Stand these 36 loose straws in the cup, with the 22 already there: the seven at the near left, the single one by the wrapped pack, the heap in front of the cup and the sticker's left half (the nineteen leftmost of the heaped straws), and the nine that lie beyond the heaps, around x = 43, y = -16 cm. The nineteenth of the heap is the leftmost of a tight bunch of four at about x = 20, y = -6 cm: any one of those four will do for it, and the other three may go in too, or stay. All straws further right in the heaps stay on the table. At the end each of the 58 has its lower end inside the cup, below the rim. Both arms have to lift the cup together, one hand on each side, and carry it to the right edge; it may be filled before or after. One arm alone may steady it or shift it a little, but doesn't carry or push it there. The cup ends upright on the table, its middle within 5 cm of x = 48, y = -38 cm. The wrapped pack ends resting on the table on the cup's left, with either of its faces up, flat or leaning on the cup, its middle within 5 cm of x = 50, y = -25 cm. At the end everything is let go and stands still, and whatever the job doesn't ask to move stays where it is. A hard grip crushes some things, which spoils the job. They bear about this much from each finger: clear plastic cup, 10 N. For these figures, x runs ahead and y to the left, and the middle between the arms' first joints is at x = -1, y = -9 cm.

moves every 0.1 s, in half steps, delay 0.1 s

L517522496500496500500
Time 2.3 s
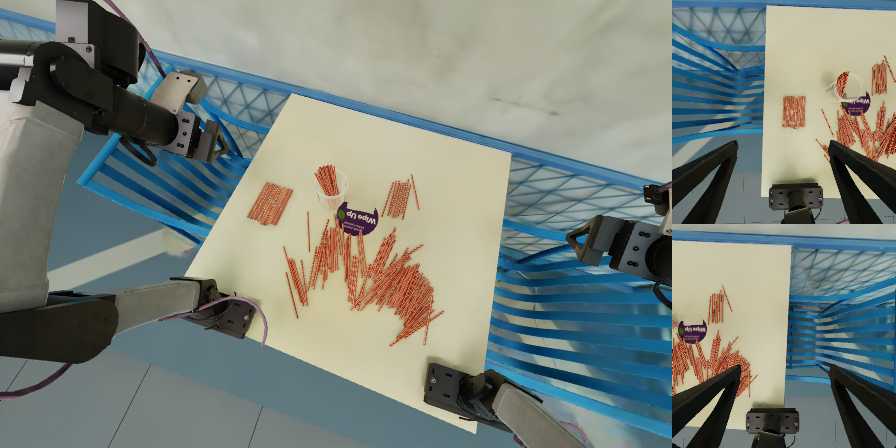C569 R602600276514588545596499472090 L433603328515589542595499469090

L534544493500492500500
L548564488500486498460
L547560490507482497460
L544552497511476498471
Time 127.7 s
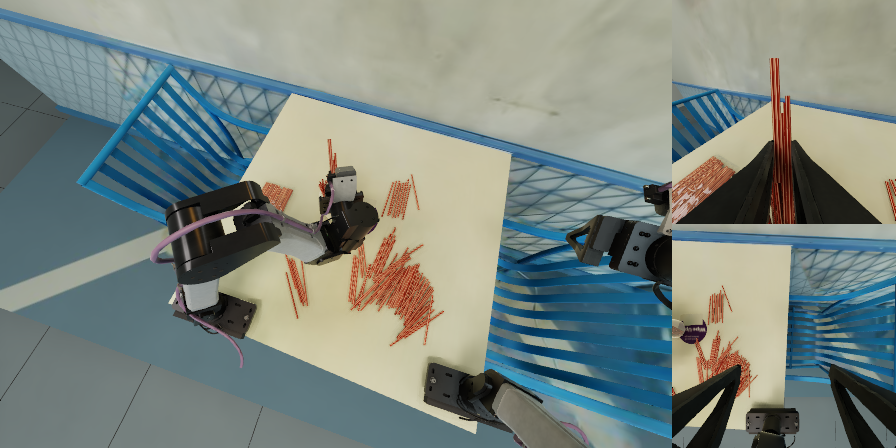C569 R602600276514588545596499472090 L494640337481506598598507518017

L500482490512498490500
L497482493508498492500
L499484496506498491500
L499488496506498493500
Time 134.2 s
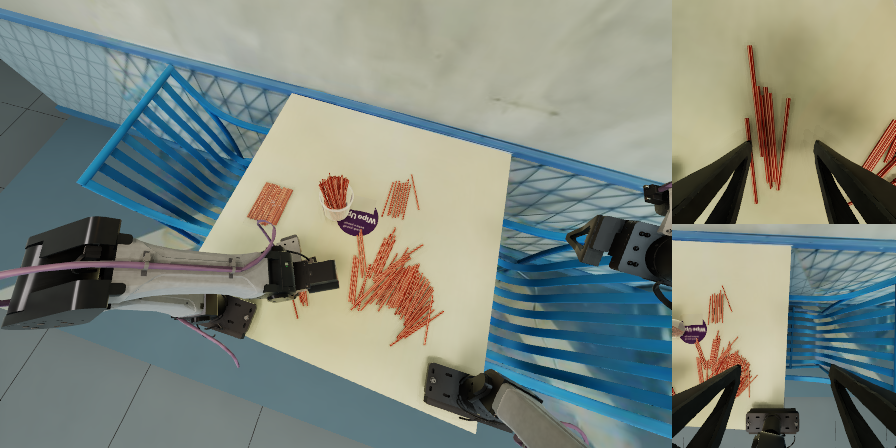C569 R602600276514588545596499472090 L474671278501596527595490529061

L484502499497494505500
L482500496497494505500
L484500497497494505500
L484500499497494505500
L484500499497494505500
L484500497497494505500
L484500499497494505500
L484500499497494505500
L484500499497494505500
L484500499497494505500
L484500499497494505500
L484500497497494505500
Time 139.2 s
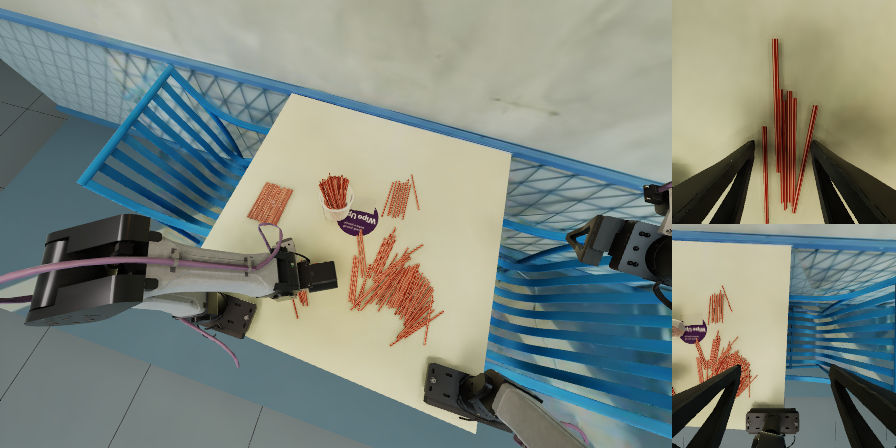C569 R602600276514588545596499472090 L468677277491597524594500533053

L495510497499502504494
L495510497500502502494
L495510497500502502494
L495510497499502504494
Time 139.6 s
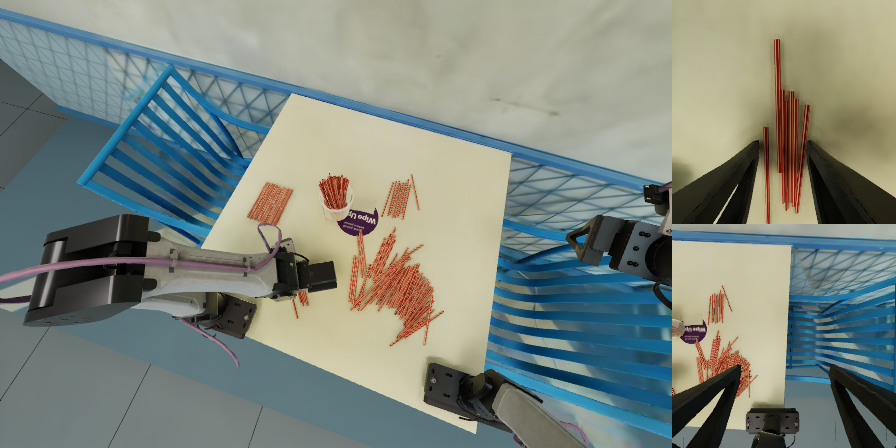C569 R602600276514588545596499472090 L468677277491597524594500533045

L497510497499502504494
L497510497500502502494
L497510497500502502494
L497510497500502502494
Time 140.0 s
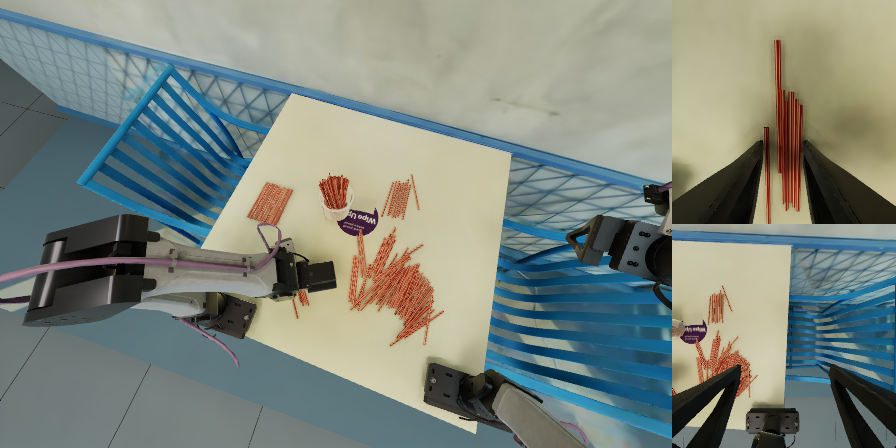C569 R602600276514588545596499472090 L467677277491597524594500533036

L497510497500502502494
L497510497498502502494
L498510498498502502494
L498510498498502502494
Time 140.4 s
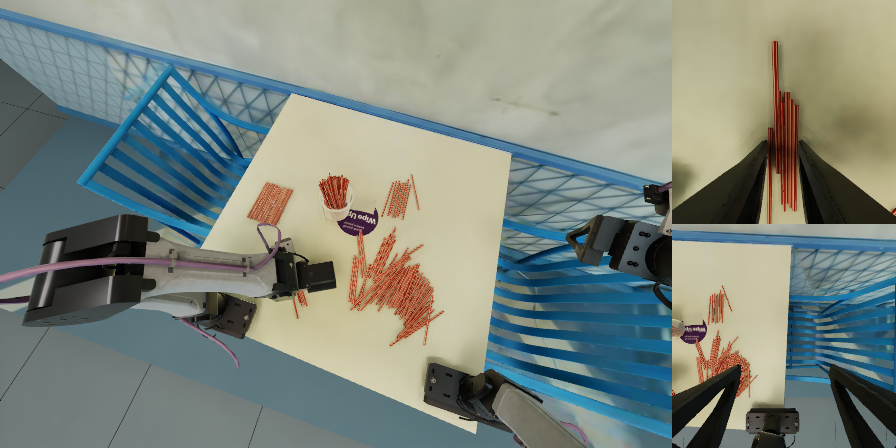C569 R602600276514588545596499472090 L467677277491597524594500533029

L499510496498502502494
L499510496498502502494
L499510496498502502494
L499510496498502502494
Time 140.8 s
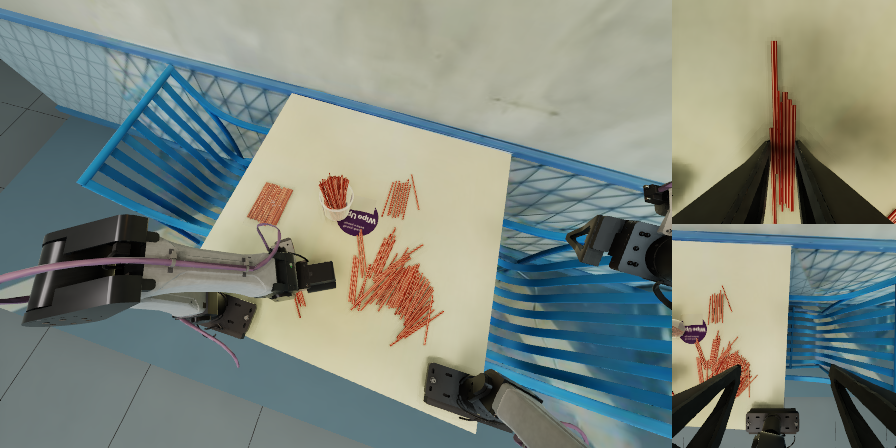C569 R602600276514588545596499472090 L467677277491597525594500533023

L499510496498502502495
L501510496498502502495
L502500498500502502507
L504492499
L504466501
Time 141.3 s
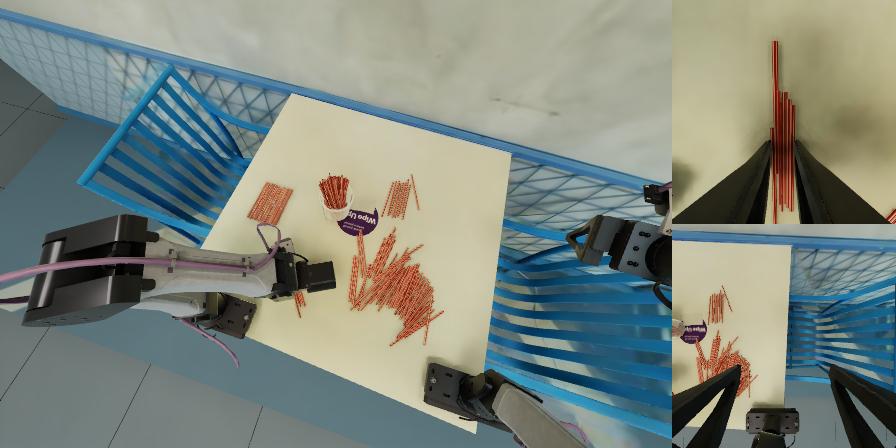C569 R602600276514588545596499472090 L467677277491597525594500533022

L504440501
L508404508500508498500
L511380515502512498500
L504374528501516504500
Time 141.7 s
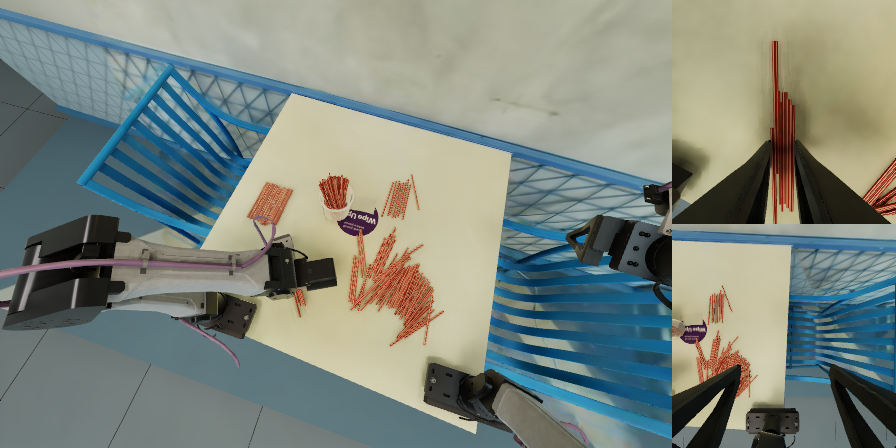C569 R602600276514588545596499472090 L469668278493597525595498532022

L498376538502518511500
L496390554501520513500
L498398563501522513500
L502414566502522511500
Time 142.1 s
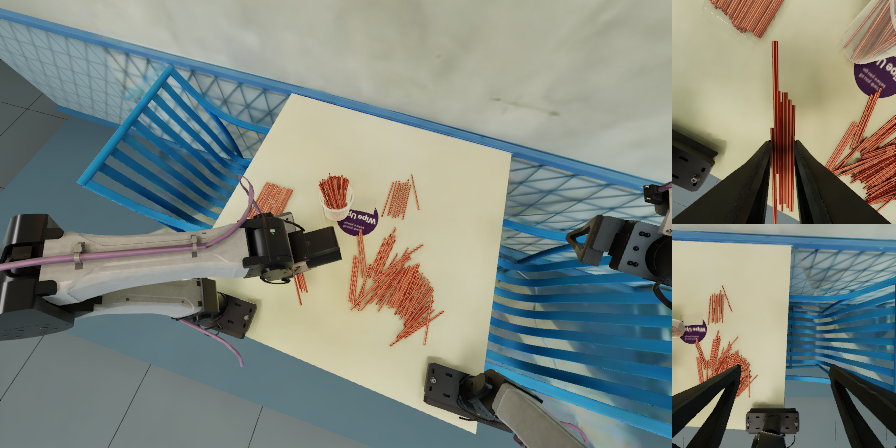C569 R602600276514588545596499472090 L472648286496597526596497528022

L507428563502522511500
L504460540500518510500
L500480520500516510500
L499490506501512506500
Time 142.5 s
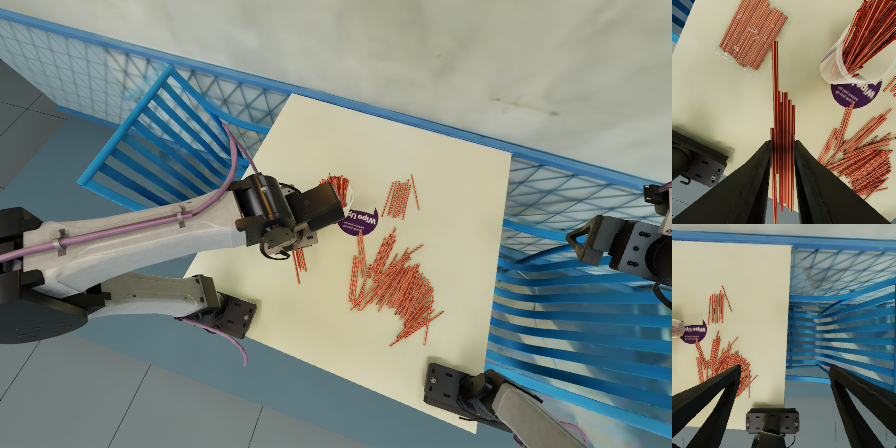C569 R602600276514588545596499472090 L472640293495597526597499523022

L503490505501510504500
L507490508502506500500
L508490508502506500500
L508490508
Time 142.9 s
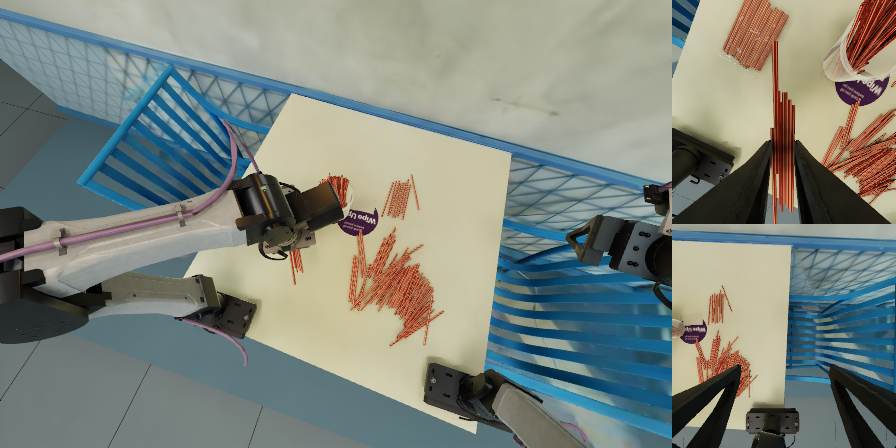C569 R602600276514588545596499472090 L472640293494597525598501521022

L508490508
L508490508
L510490508
L510490508
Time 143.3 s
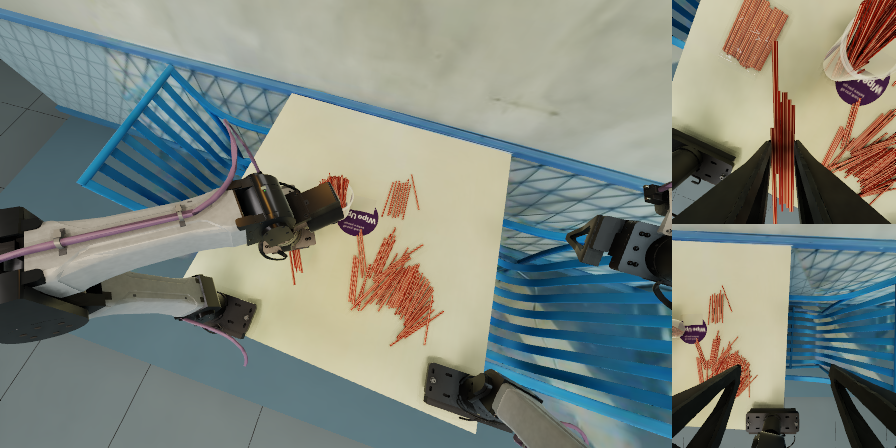C569 R602600276514588545596499472090 L472640293493597525598501520022

L508492508
L507492508
L507492508
L507492506
L507492506
L507492506
L507492506
L509492506
L507494506
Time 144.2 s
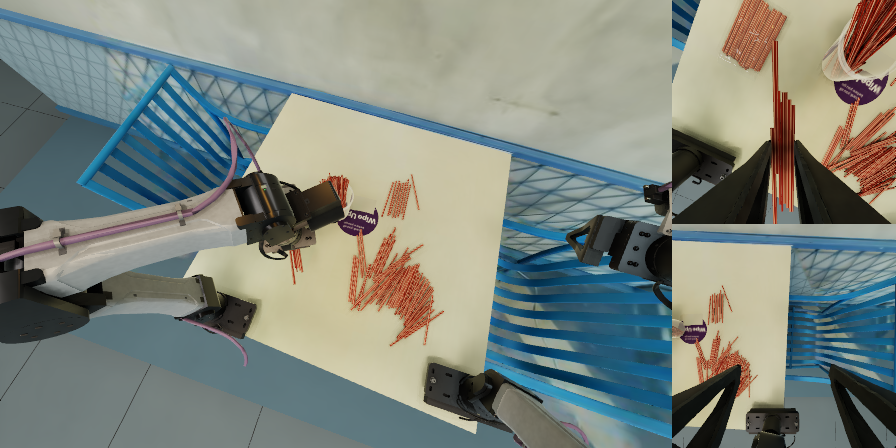C569 R602600276514588545596499472090 L472639293494597525598501520022

L505496505
L503498505
L501498504
L503498505
L503498505
L507498522
L511498541
